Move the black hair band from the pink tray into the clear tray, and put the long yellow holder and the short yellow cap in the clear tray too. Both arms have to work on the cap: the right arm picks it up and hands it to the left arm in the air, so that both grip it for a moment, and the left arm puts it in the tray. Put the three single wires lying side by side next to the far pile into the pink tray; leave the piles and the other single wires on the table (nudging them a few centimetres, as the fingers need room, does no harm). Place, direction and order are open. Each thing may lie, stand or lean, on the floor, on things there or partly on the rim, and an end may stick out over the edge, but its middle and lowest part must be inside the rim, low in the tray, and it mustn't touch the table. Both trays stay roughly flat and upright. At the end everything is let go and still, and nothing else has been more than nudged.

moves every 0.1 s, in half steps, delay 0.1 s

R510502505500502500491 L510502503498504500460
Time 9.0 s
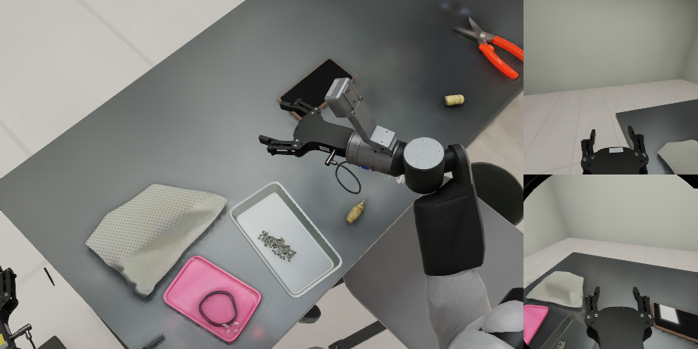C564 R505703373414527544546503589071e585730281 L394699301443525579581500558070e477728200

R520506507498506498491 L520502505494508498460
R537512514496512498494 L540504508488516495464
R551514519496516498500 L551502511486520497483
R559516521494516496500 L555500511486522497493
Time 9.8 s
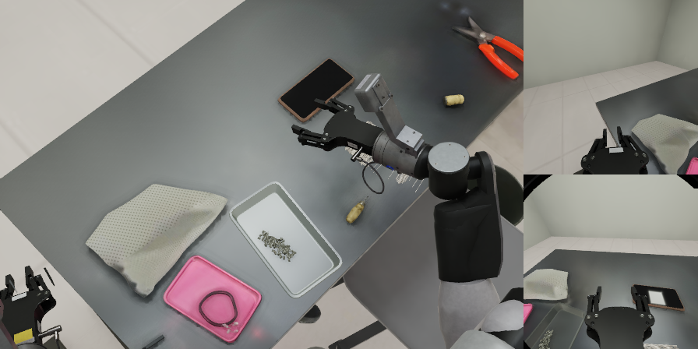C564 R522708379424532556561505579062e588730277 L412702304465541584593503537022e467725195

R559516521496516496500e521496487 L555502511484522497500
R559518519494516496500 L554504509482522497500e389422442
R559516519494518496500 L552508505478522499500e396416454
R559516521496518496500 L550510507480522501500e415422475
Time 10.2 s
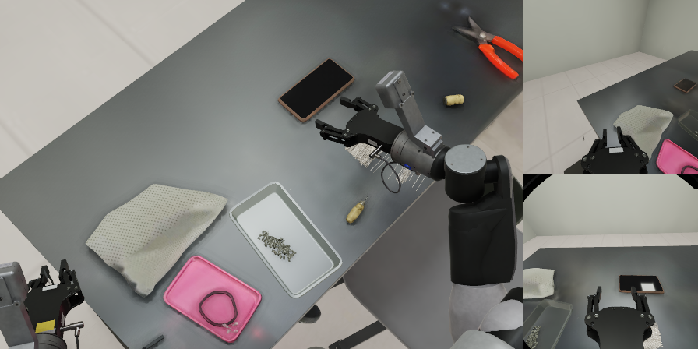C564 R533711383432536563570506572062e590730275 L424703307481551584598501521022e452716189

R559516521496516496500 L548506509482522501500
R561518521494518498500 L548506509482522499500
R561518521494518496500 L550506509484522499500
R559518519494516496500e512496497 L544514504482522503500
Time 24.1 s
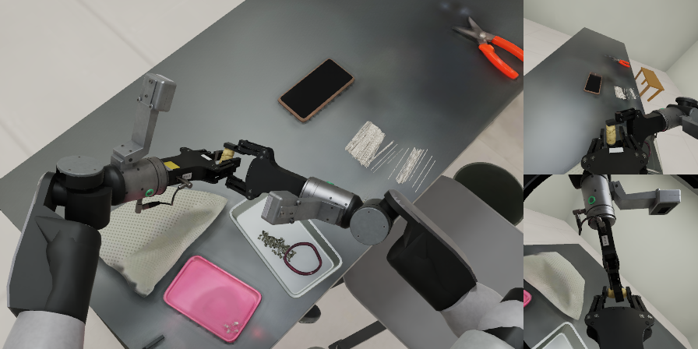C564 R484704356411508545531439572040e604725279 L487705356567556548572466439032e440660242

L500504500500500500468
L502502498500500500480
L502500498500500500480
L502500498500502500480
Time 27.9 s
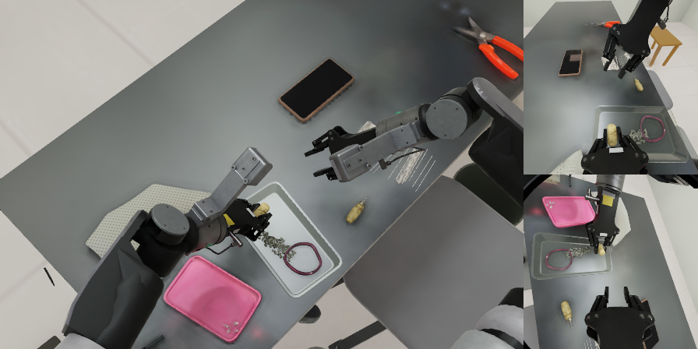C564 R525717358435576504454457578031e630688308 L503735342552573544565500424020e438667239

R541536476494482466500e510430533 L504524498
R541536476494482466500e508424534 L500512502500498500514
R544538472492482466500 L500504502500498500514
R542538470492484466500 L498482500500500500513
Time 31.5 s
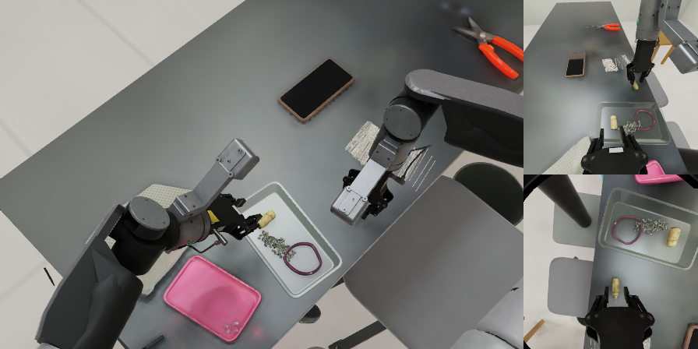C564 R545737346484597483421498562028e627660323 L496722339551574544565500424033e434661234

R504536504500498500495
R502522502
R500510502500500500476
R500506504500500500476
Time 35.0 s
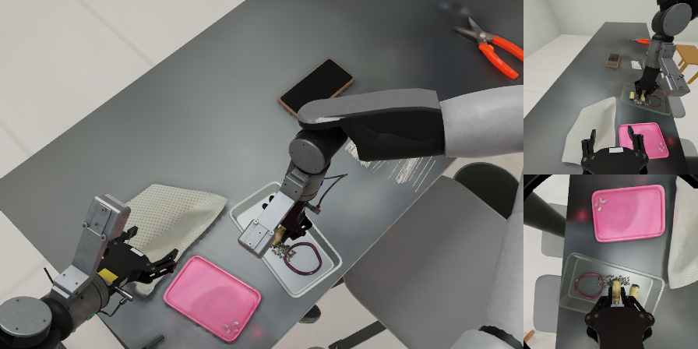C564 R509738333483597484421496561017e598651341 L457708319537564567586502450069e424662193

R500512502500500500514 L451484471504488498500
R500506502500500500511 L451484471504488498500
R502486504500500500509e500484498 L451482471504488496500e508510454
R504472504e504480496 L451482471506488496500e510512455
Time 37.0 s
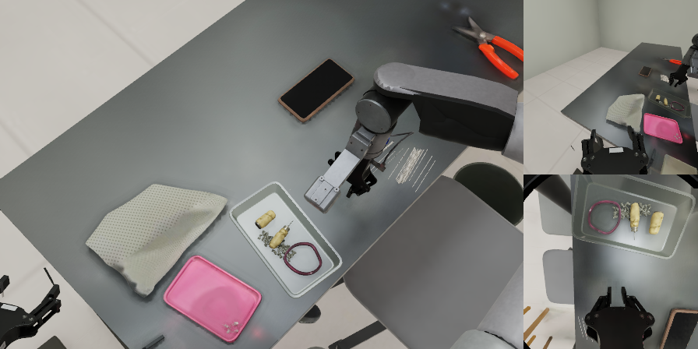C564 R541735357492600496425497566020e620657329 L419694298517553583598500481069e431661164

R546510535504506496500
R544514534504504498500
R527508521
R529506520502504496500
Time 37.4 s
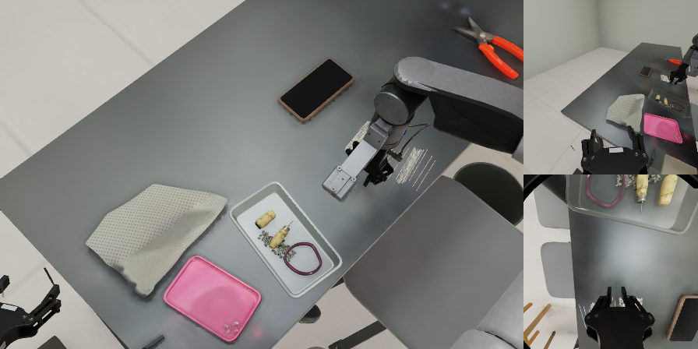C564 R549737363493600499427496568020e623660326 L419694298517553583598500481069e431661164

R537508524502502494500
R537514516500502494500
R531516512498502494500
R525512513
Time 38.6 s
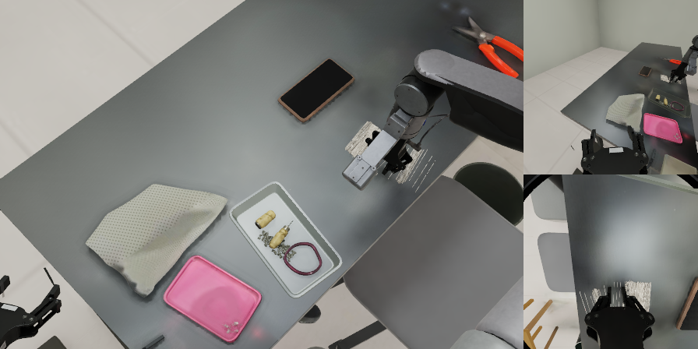C564 R559740371496600501428496570020e626661324 L419694298517553583598500481069e431661164

R506504506
R504504504
hold
hold
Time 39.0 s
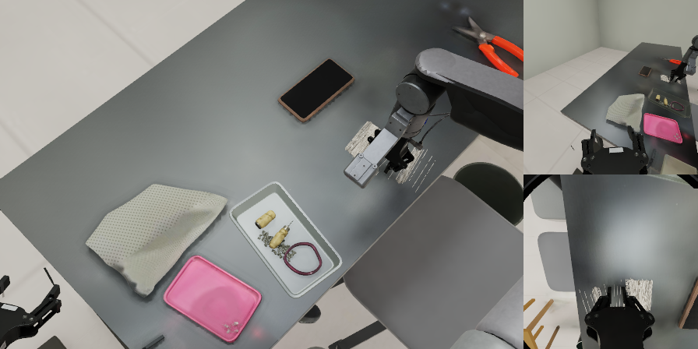C564 R560741372497600502429496570020e626661324 L419694298517553583598500481069e431661164

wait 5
R500502502
R500502504
R500506506
R500510506
R500512502
R500514500
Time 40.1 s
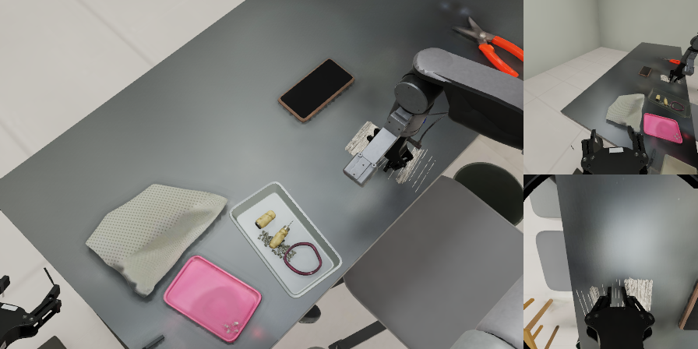C564 R560742373496600502429496570020e625661324 L419694298517553583598500481069e431661164

R500512498
R504512494
R504514492
R506514492
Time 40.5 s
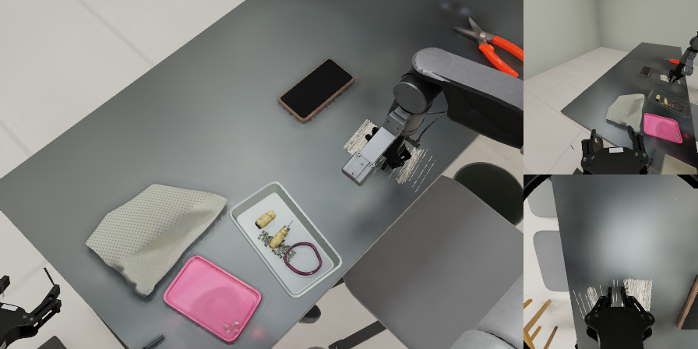C564 R559742374496600503429495570018e625660325 L419694298517553583598500481069e431661164

R506514492
R507514490
R507514490
R507514490
R507514490
R507514490
R507514490
R504506492
R502500494
R504498494
R504496494
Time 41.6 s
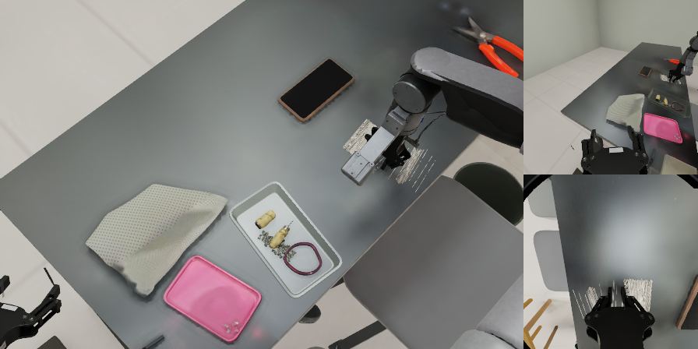C564 R559742374496600502428496570018e625660325 L419694298517553583598500481069e431661164

R504502496
R502508496
R500510496
R500510496
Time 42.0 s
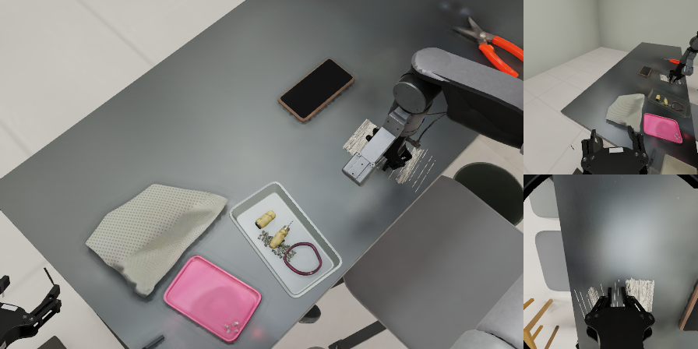C564 R560742373497600502429496570018e625660325 L419694298517553583598500481069e431661164

R500510496
R500510496
R500500500
R500500500
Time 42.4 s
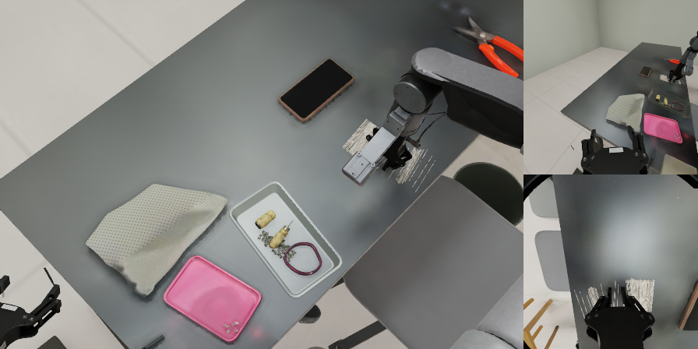C564 R559742373496600502428496570018e625660325 L419694298517553583598500481069e431661164

R502490500
R500490500
R498494502
hold
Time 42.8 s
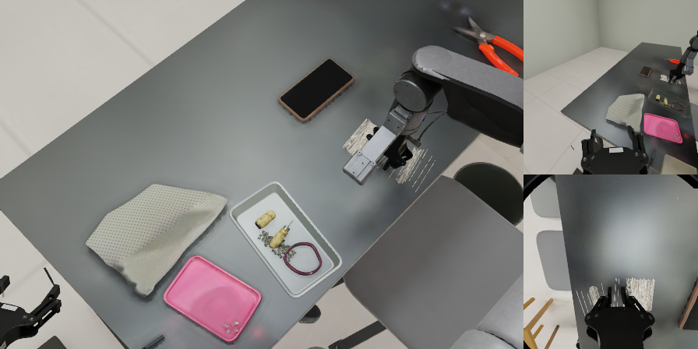C564 R560741373497600501428497570018e625660325 L419694298517553583598500481069e431661164

hold
R500498500500500498500
R500500498498500494500
R498502498
R498504500
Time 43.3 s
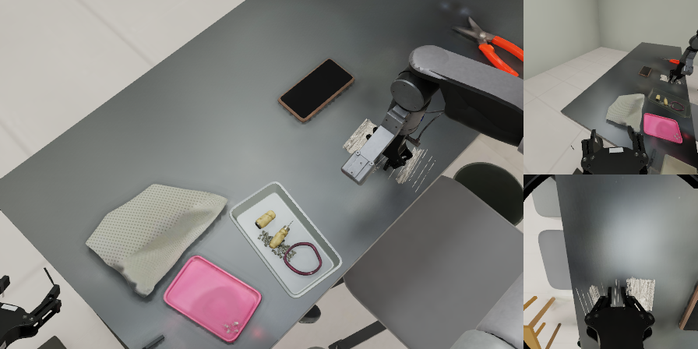C564 R560741373499600501428499570018e624660326 L419694298517553583598500481069e431661164

R502504500
hold
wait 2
R500504500
R500504500
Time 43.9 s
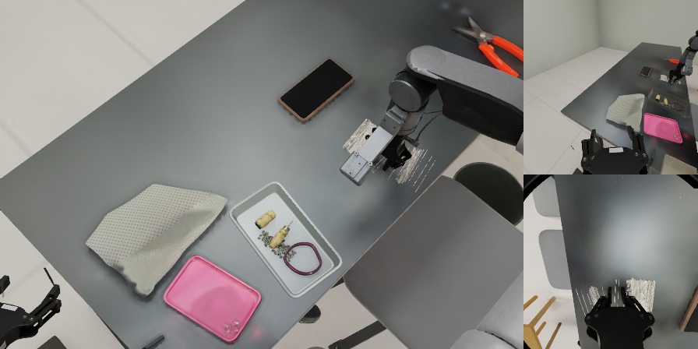C564 R560742373500600501428499570018e623660326 L419694298517553583598500481069e431661164

R500504498
R500504498
R502504498
R502504498
R500504498
R500504498
R502504498
R502504498
R500504498
R500504498
R502506498500500500494
R502506498500500500494
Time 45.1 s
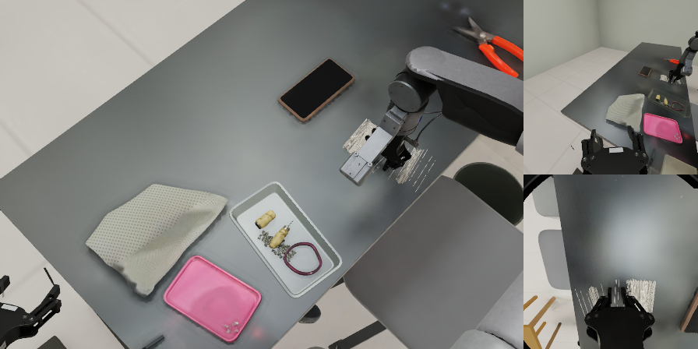C564 R560742373499600501428499570018e623660326 L419694298517553583598500481069e431661164

R502506498500500500491
R502506498498500500494
R502506496498500500489
R500506498500500500493
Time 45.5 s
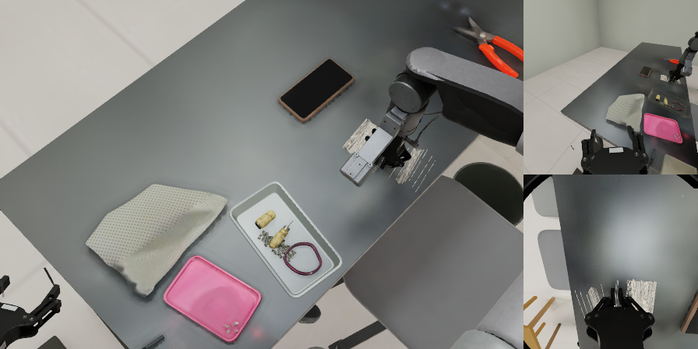C564 R560743373499600501428499570006e623660326 L419694298517553583598500481069e431661164

R500504498
R500504498
R500496496500500502500
R500488496500500506497
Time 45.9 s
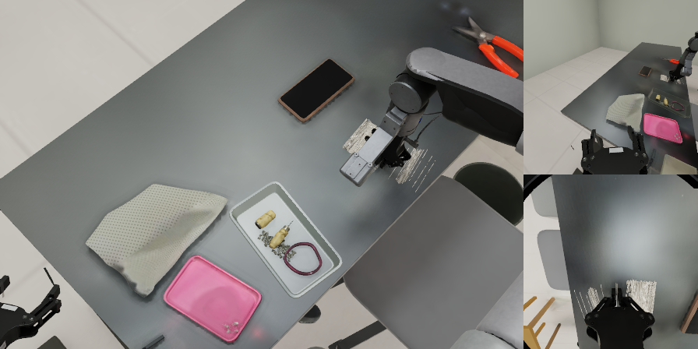C564 R560743373499600501428499570004e624660326 L419694298517553583598500481069e431661164

R500470498499500512497
R498456500499500516497
R498460502499500514497
R498470502501500512497
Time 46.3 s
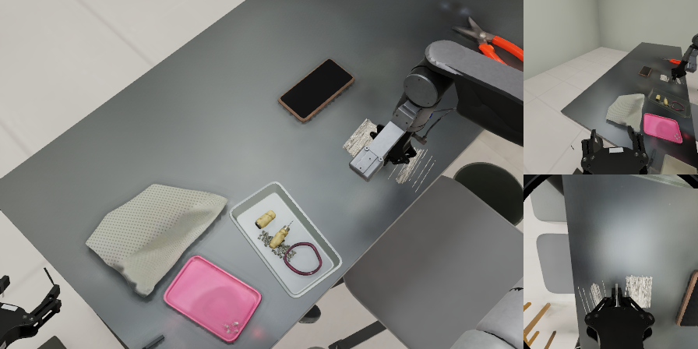C564 R560738373491600500429494570004e627661323 L419694298517553583598500481069e431661164

R498484502502500506497
R498494500
R496496500
R496496500
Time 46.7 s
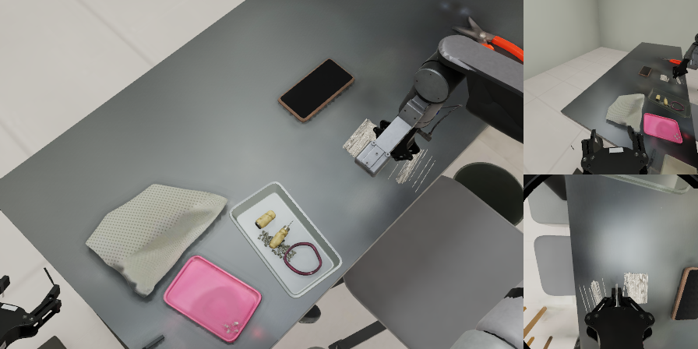C564 R560735373488599500429491570004e628662321 L419694298517553583598500481069e431661164

R496496500
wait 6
R492498492500496502497
R485496485500494504497
R473492477502488508497
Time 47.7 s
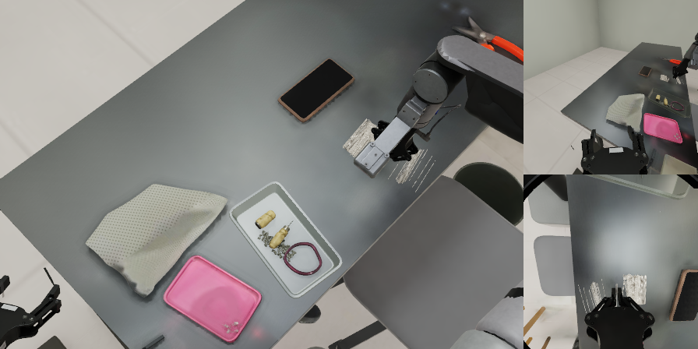C564 R558735371487599500427490568004e629662321 L419694298517553583598500481069e431661164

R462490468503482510497
R458488464503480512497
R456488462503480512497
R458488462503482510497
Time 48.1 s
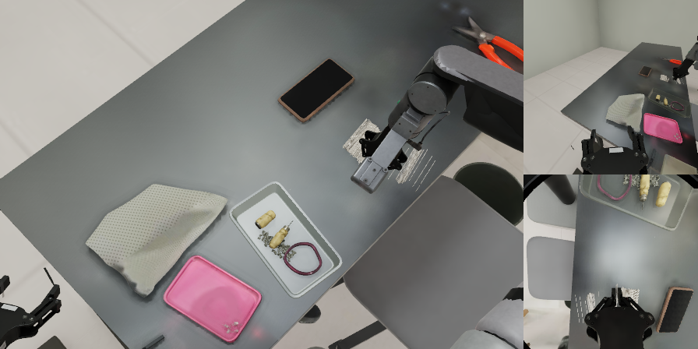C564 R550732364479598500420483557004e630662320 L419694298517553583598500481069e431661164

R458488462503480510497
R458488462503480512497e502512496
R458490462503480512497e502512496
R454486463505480512497
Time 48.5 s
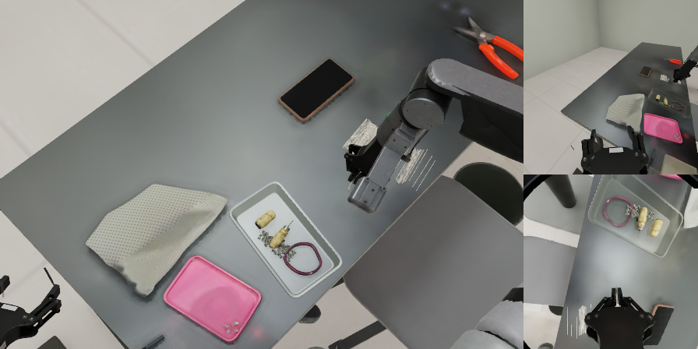C564 R541730356471596498414475545004e630663319 L419694298517553583598500481069e431661164

R456486462505480510497
R456492460503482510497
R456494462501482510497
R458496460502482508497
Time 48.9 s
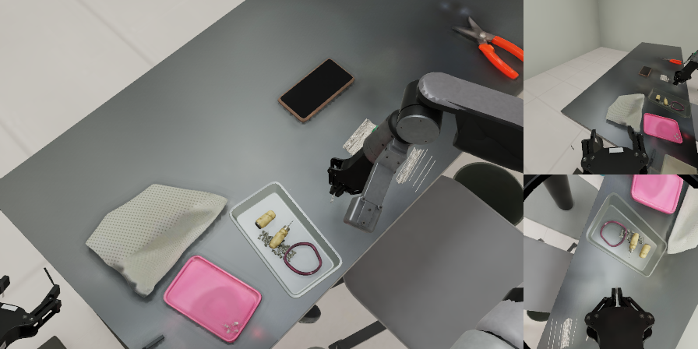C564 R531727349464593497411467533004e629663320 L419694298517553583598500481069e431661164

R456498460504484508497
R456500458504484508497
R458502458502484506497
R454502455502482508497
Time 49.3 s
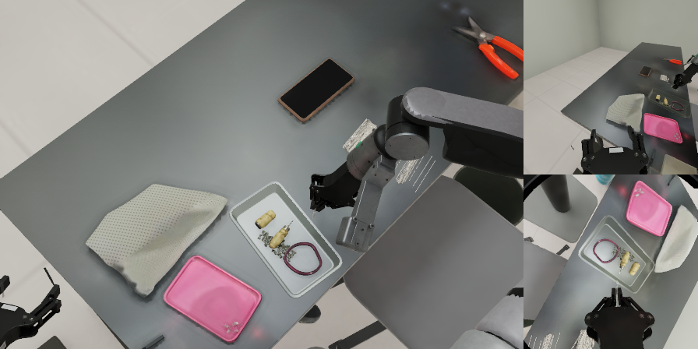C564 R522727341459591495411461522004e627662323 L419694298517553583598500481069e431661164

R449502451503480510497
R447502447504480508497
R466502462502486504497
R470502468502486504497
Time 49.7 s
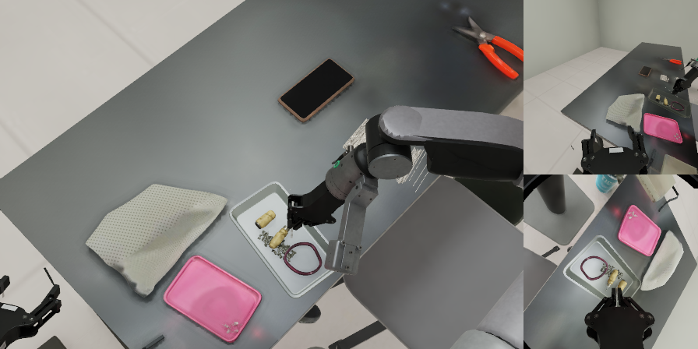C564 R512726332454588491411455510004e622659327 L419694298517553583598500481069e431661164

R464502466502486508497
R458504458502484508497
R458504456502484506497
R458508458502486504497
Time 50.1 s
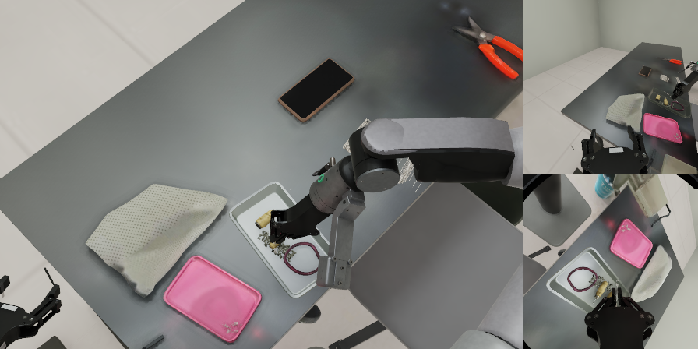C564 R504725325449585488414449500004e617657332 L419694298517553583598500481069e431661164

R458512458502488504497
R460516458502490504497
R460518458500490504497e448472527
R462518458500490502497e442468527
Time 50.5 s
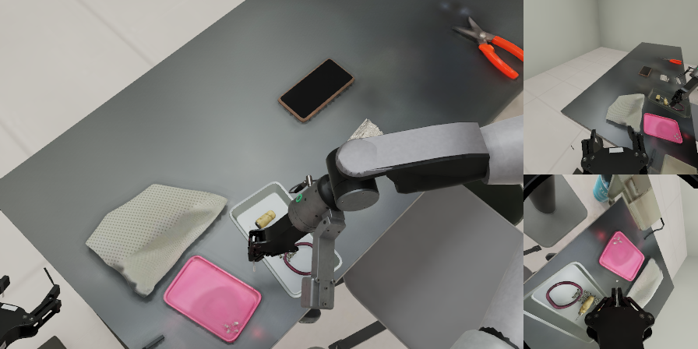C564 R495728316447583484416445494004e607654337 L419694298517553583598500481069e431661164

R460514466504490502497
R458514464502490504497
R460518462502492504497
R460520464502492502497
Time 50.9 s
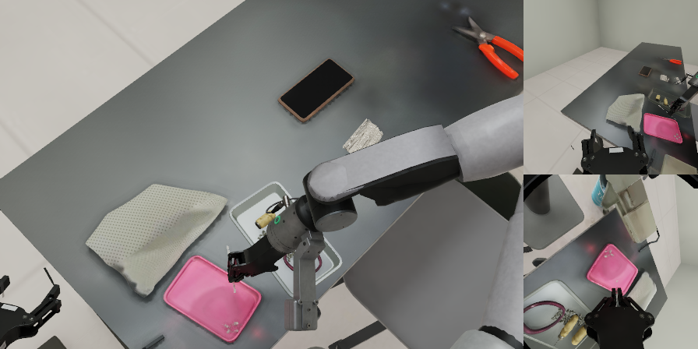C564 R487730310446582483418443488003e597650341 L419694298517553583598500481069e431661164

R462524462500492502497
R470534470
R479542477
R489536487
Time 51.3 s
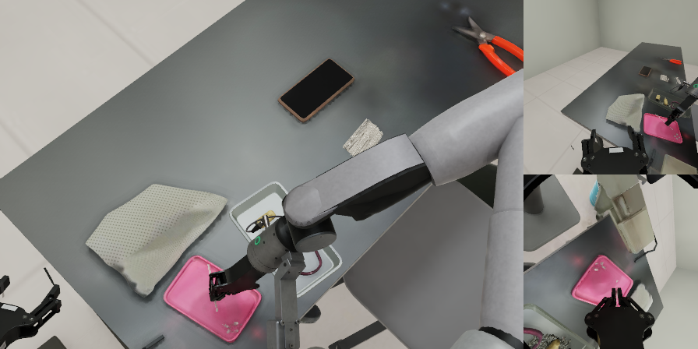C564 R480734303445581481420442485003e587650344 L419694298517553583598500481069e431661164

R496528494
R498514500500500500514
R500508500500500500510
R500504502500500500507
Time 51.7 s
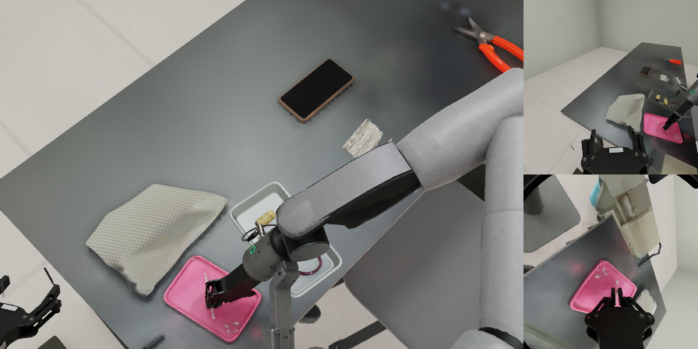C564 R479739302445581481420442485009e583653345 L419694298517553583598500481069e431661164

hold
hold
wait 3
R506484502
R512466505
